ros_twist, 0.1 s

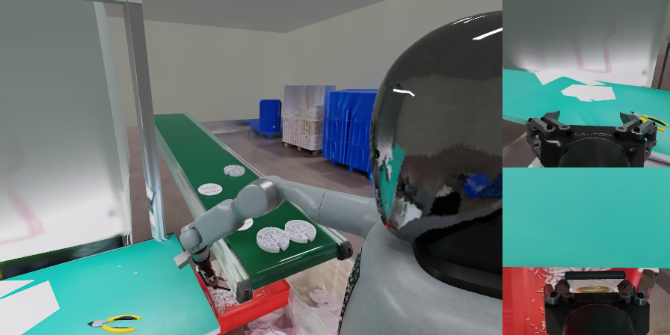R 635 -366 76, 4 -34 -94, 86 -47 21, 77. L 536 315 379, 93 -27 -26, -27 -96 1, 101. Camera 107 344 860, 41 -86 -31, -90 -43 0

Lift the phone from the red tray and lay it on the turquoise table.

right_twist: {linear: {x: -0.010, y: 0.015, z: 0.067}, angular: {x: 0.00, y: 0.00, z: 0.00}}
right_gripper: {position: 0.054}
left_twist: {linear: {x: 0.000, y: 0.000, z: 0.000}, angular: {x: 0.00, y: 0.00, z: 0.00}}
left_gripper: {position: 0.101}
